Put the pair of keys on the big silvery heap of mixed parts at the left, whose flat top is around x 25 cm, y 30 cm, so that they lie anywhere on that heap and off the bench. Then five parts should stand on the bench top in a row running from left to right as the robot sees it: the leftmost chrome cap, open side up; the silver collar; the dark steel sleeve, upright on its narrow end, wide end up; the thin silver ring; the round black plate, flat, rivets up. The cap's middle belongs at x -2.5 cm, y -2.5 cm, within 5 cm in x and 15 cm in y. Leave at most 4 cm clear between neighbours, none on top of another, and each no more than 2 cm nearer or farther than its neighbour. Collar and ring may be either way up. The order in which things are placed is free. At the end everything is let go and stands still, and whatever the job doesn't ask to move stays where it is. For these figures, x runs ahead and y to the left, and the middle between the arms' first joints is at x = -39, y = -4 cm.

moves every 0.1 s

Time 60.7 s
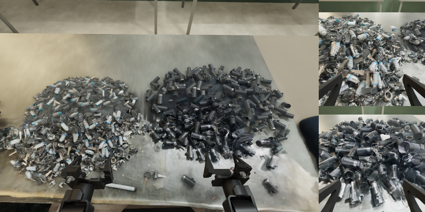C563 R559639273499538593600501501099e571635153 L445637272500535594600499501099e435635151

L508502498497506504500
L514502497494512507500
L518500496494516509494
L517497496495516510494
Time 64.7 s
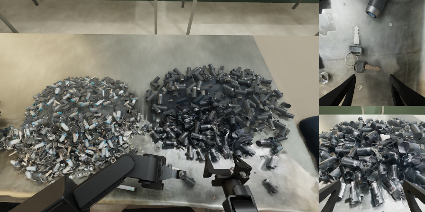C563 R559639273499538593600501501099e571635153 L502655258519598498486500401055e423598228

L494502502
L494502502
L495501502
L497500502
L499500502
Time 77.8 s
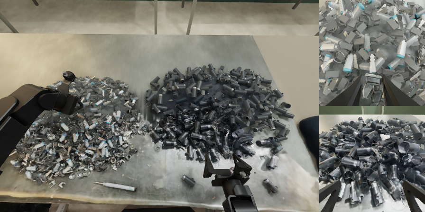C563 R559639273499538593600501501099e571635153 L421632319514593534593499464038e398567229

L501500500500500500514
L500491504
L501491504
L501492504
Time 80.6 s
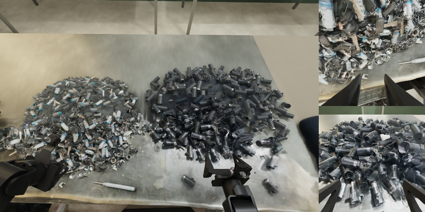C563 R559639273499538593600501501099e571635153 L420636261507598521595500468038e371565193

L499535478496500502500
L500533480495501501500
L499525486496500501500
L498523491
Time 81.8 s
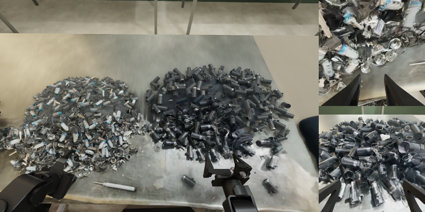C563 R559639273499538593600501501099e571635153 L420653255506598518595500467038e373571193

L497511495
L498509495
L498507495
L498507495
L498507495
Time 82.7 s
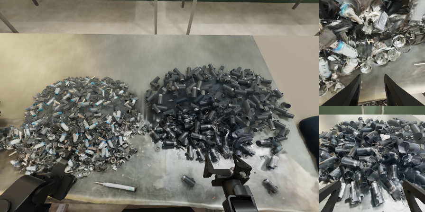C563 R559639273499538593600501501099e571635153 L420656254505599516595500468038e373572193

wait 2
L500500501500507500490
L499499501501514500490
L495498504501515500489
L493495507501515500495
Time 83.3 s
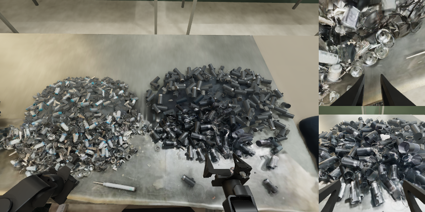C563 R559639273499538593600501501099e571635153 L423658251511599513587497451026e373572194

L489492511503515501491
L488492509503514501494
L488494507501514501491
L489494507502515501494
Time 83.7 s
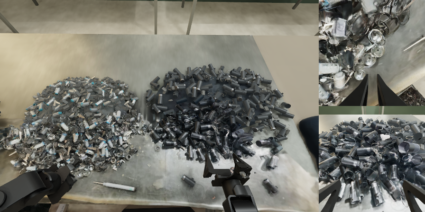C563 R559639273499538593600501501099e571635153 L422657253515598511570498428012e373569195

L490494509503514501494
L492494507502514500500
L492497508501512500493
L492500509502509501500
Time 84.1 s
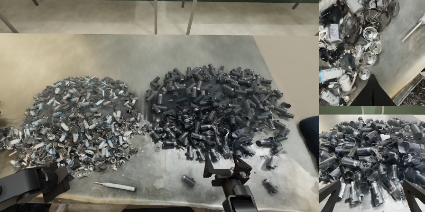C563 R559639273499538593600501501099e571635153 L419657254518598509553499415000e373568197

L493500508502504501500
L499498506
L501495506
L501494506
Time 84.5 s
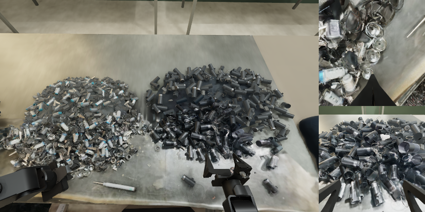C563 R559639273499538593600501501099e571635153 L418658254517598509551499414000e373568197

L500494505
L501495505
L500496503
L500498502
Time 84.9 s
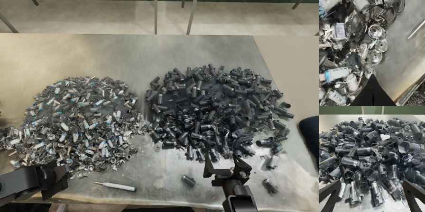C563 R559639273499538593600501501099e571635153 L418657255517598510551500414000e373567197

hold
hold
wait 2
L500503501
L500506502
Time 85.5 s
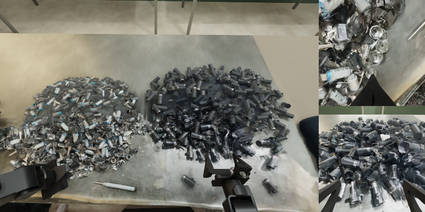C563 R559639273499538593600501501099e571635153 L418657256517598511552500414000e373567198

L499509502
L500510501
L499511499
L499512498
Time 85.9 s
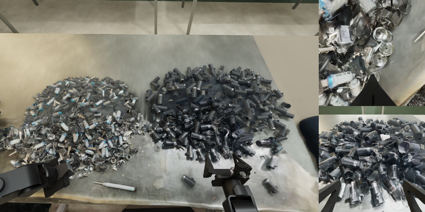C563 R559639273499538593600501501099e571635153 L418659257518598512552501414000e374568199

L500509498
L500507497
L500505496
L499505496
L499505496
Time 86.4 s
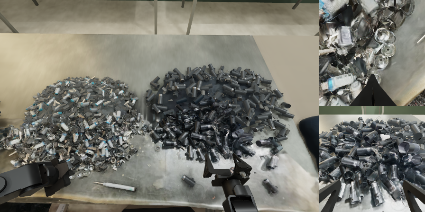C563 R559639273499538593600501501099e571635153 L418659258518598512552501414000e375569199

L500505496
L500503497
hold
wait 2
L502501495
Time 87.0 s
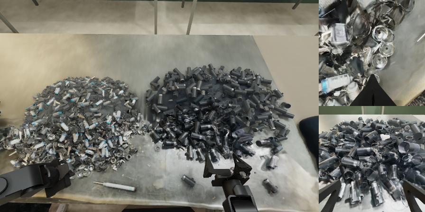C563 R559639273499538593600501501099e571635153 L418660257517598511552500414000e375569199

L504501490
L506500485
L509501480
L509501479
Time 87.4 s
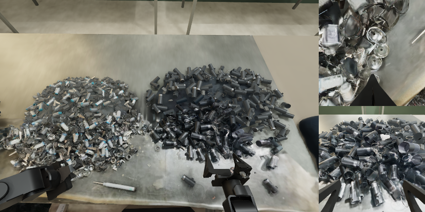C563 R559639273499538593600501501099e571635153 L420660255517598513553502415000e374569198

L508501480
L506501484
L505497488
L503493491
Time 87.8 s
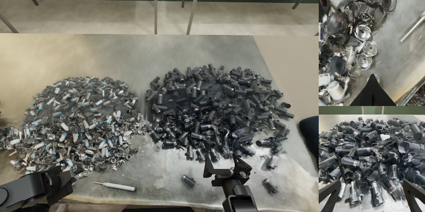C563 R559639273499538593600501501099e571635153 L421660251517598511552501414000e373569196

L501491493498498500500
L500490496499495501500
L501490499500495500500
L503490498499495499500
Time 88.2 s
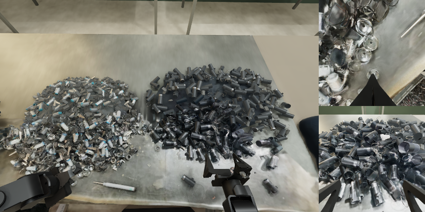C563 R559639273499538593600501501099e571635153 L420659250513599510557500418000e373568195

L502492498499497500540
L504493499500499499540
L505493500501500498531
L505493500501500498511
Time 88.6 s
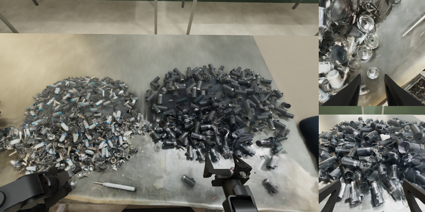C563 R559639273499538593600501501099e571635153 L419659250512599509559500419039e373568195

L504493500
L504493500
L503495500
L501497501
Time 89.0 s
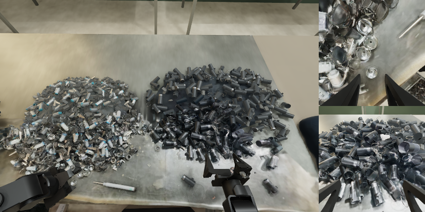C563 R559639273499538593600501501099e571635153 L420658250513599510559500419040e372568195

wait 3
L500503500
L499506500
L499507500
L498509501
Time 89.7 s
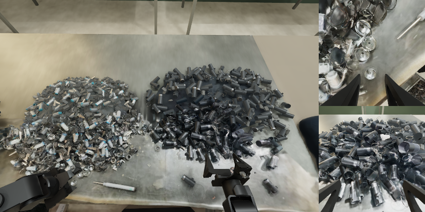C563 R559639273499538593600501501099e571635153 L421658249515598510559499419040e372568195

L497511502
L494512501
L495510501
L497508501
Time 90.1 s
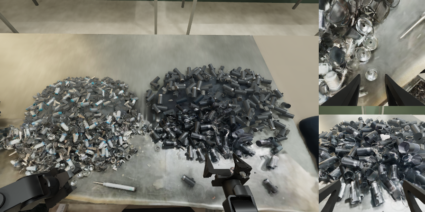C563 R559639273499538593600501501099e571635153 L420659250515598510559500420040e372568195

L497506502
L497506502
L496506501
L496506501
L498505500
